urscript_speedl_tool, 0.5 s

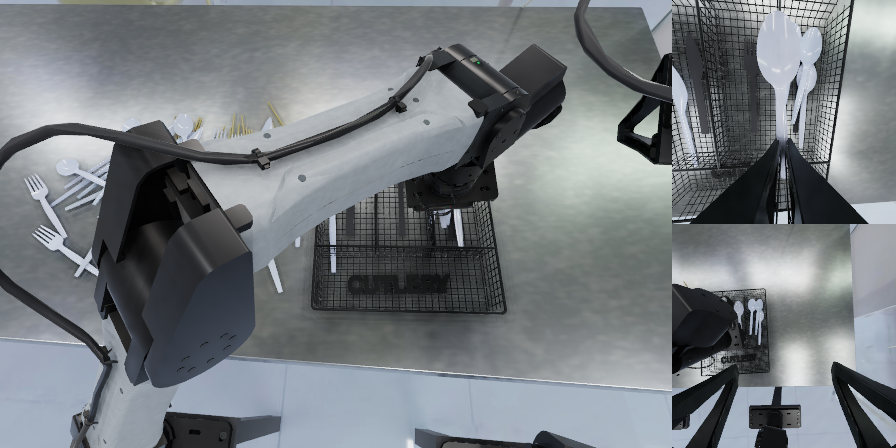R 264 241 189, 3 87 49, 100 1 -7, 98. L 122 466 264, 10 97 23, 99 -11 1, 9. Camera 560, -4 90 43, 100 5 0

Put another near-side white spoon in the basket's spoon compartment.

speedl(in_tool([0.000, 0.000, 0.000, 0.00, 0.00, 0.00]), a=5) # right
rq_move(0) # right
speedl(in_tool([-0.002, 0.040, 0.064, -0.02, -0.01, 0.03]), a=5) # left
rq_move(247) # left
